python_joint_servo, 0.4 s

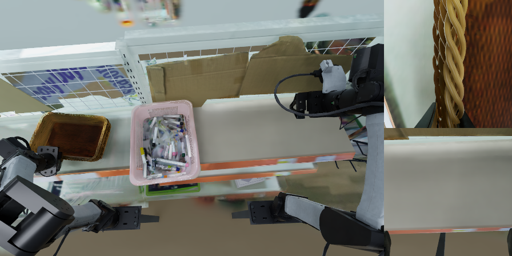R joints -12 76 97 -84 -7 -12, 271 -350 314, 48 1 -88, 3 -100 0, 98. L joints 50 81 46 -30 12 -38, 225 528 73, 41 18 -89, 91 -11 40, 16. Camera -16 -4 790, 44 0 -90, -4 -100 -2
right.servo_j([-0.217, 1.322, 1.698, -1.460, -0.117, -0.215])
right.gripper.move(0.098)
left.servo_j([0.879, 1.417, 0.794, -0.526, 0.208, -0.663])
left.gripper.move(0.016)

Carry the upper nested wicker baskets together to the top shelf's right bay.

left.servo_j([0.873, 1.401, 0.858, -0.596, 0.201, -0.665])
left.gripper.move(0.000)
